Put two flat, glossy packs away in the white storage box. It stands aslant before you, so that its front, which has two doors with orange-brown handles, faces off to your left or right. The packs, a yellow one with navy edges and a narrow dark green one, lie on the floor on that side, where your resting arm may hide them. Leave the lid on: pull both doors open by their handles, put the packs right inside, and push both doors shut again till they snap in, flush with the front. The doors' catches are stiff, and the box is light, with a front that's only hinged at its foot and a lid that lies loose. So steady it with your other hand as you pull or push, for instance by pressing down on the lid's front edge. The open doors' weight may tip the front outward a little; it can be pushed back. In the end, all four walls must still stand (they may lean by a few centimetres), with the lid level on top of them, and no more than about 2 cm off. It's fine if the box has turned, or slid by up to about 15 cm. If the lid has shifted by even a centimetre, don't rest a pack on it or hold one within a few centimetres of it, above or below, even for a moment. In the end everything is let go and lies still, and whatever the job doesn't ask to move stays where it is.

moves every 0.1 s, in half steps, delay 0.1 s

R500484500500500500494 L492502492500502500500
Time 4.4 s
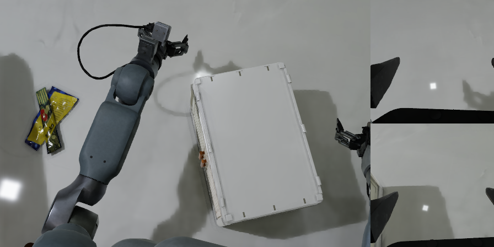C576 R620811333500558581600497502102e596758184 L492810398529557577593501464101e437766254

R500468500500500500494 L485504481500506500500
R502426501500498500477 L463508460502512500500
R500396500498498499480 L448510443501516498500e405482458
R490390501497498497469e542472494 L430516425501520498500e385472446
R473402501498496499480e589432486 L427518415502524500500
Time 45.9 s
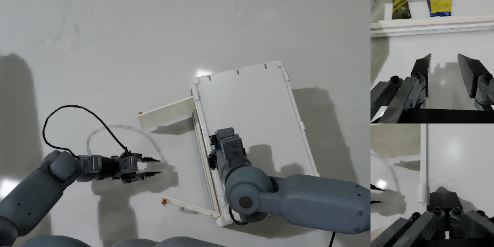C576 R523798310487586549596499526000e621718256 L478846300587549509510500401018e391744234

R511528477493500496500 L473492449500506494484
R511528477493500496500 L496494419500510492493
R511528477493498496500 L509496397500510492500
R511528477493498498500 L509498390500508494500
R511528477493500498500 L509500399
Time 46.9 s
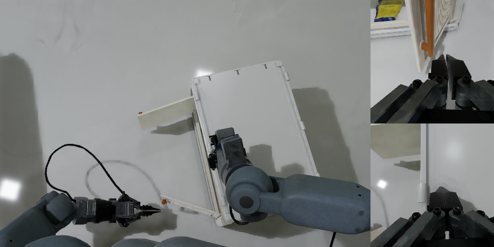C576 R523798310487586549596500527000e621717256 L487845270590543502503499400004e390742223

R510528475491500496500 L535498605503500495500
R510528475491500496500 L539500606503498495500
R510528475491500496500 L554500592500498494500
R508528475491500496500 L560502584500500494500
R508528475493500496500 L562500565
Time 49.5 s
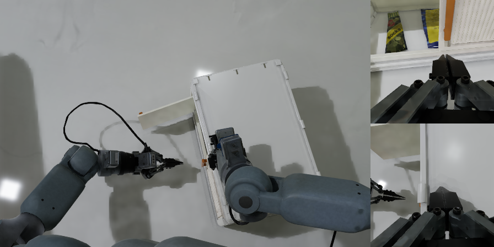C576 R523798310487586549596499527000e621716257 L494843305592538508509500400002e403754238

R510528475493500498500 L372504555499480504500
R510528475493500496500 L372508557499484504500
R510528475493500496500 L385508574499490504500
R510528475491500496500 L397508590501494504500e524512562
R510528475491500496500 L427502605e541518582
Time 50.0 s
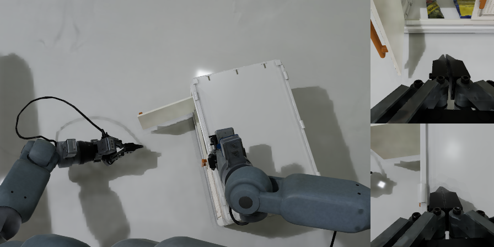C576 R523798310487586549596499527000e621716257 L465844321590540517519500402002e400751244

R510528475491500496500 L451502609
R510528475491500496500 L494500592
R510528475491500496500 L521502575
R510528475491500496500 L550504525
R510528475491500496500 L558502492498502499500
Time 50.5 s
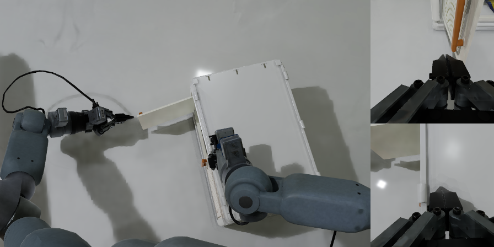C576 R523798310487586549596499527000e621716257 L465844341589540520522501402002e408754258

R510528475493500496500 L555502439498508499500
R510528475493500496500 L547500408500512498500
R510528475491500496500 L550502395500514498500
R510528475491498498500 L558502401500514498500
R510528475491498498500 L573498413499512496500
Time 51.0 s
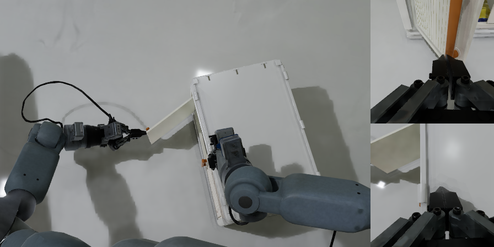C576 R523798310486586549596500527000e621716257 L479845321591539512513500401002e406755247

R511528477493500496500 L581498422499512496500
R511528477493500496500 L592498438500512498500
R510528475493500496500 L596498449500512498500e529522476
R510528475493500496500 L586494466501510498500e533522483
R510528475491500496500 L573494479
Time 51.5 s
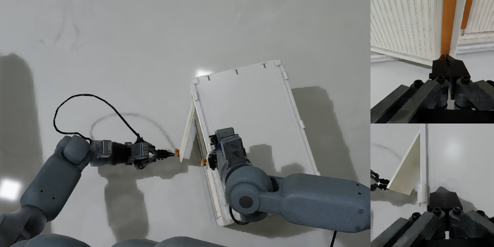C576 R523798310487586549596499527000e621716257 L499845308593538503504500400002e408758241

R510528475491500496500 L558498494
R510528475491500496500 L558498494
R510528475493500496500 L547498498
R508528475491500498500 L545492499
R506528474491498498500 L537490499
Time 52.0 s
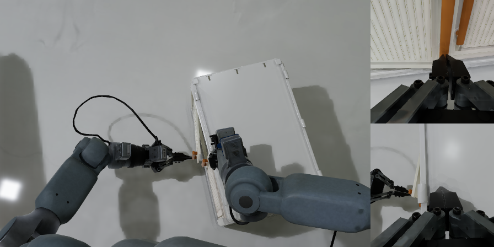C576 R524798310488586549597499526000e621716257 L509846308592539504504500400002e413760240

R506528474491498498500 L526490498
R506528474491498496500 L510494499
R508528473491498496500
R508528473491500498500
R508528473491500498500
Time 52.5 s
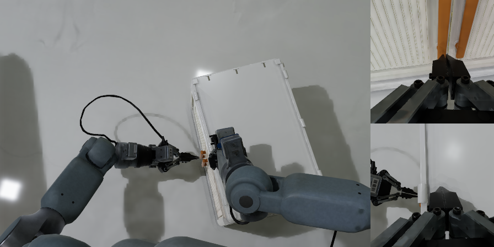C576 R523798310487586549596499527000e621716257 L512845308593538503504500400002e414761240

R508528473493500496500
R508528473493500496500
R508528473491500498500
R508528473491498498500
R508528473491498498500
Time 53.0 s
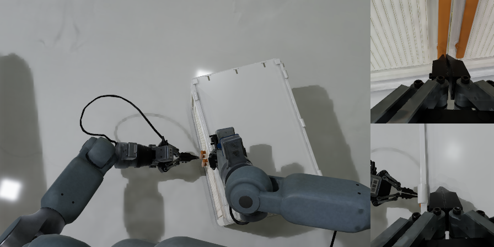C576 R523798310487586549596500526000e621716257 L512845308593538503504500400002e414761240

R508528473491498496500
R508528473491500496500
R508528473493500496500
R508528473491500496500
R505522480493498498500 L489498499500500498505
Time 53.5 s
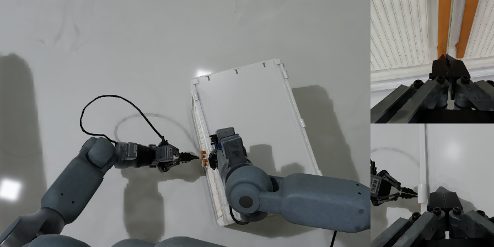C576 R523798310487586549596499526000e621716257 L512845308593538503504500400002e413761239

R503514487496498499500 L481494497500500498505
R500506492498498500500 L454492489499500502510
R500500498500500500500 L438486483499498502509
R504482499500500500514 L450476484499492504520
R506466499500500500508 L473468482500488508515
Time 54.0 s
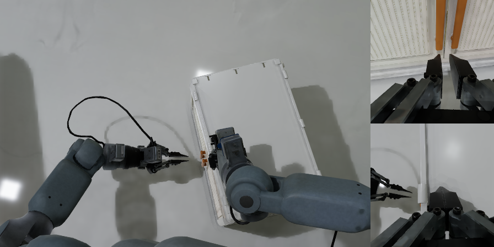C576 R524798309487586548596500527001e622715257 L501841306592539506507500400016e407757235

R512448505502500500522 L493456481498486509523
R516442506502498500516 L498454482498486509516
R516448506502498500524 L502458485500488508518
R514454507502500500516 L502466485500490506510
R507468504500500500514 L501478489501492504509
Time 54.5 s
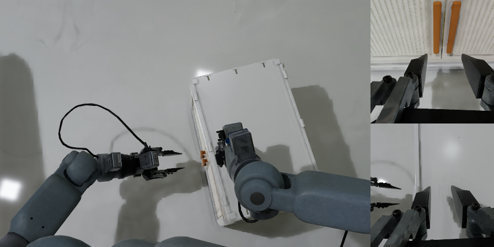C576 R527787310487587548596499527033e625710255 L500832303587546516519499402045e398750225

R505478505502500501507 L500488494500496502505
R502488501 L499496496
R500494500
R496496501
R496496501
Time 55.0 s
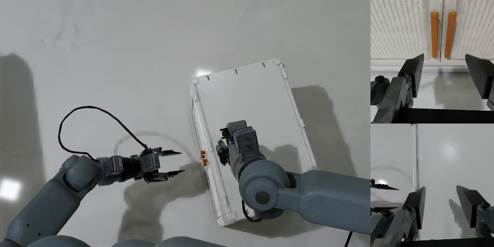C576 R528784311487586549596500526039e626708254 L500830302587546518520500402049e396749222

R498496500
R498496500
hold
hold
hold
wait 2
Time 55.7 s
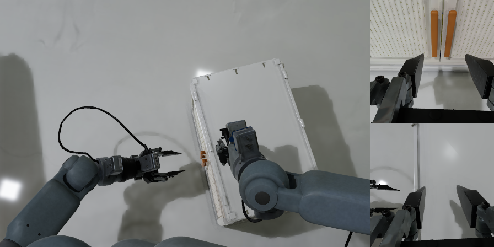C576 R528784311487586549596500527039e626708254 L500830302587546518521500402049e396749222

hold
hold
hold
hold
hold
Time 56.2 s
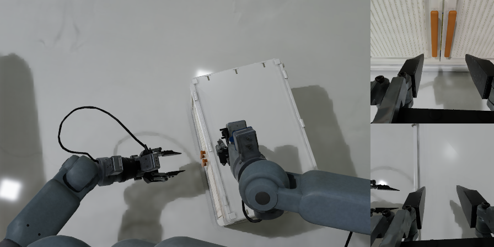C576 R528784311487586549596500527039e626708254 L500830302587546518521500402049e396749222

hold
hold
hold
hold
hold
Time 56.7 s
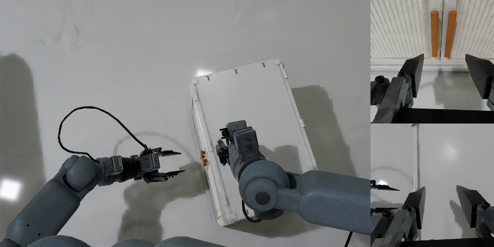C576 R528784311487586549596500527039e626708254 L500830302587546518521500402049e396749222

done
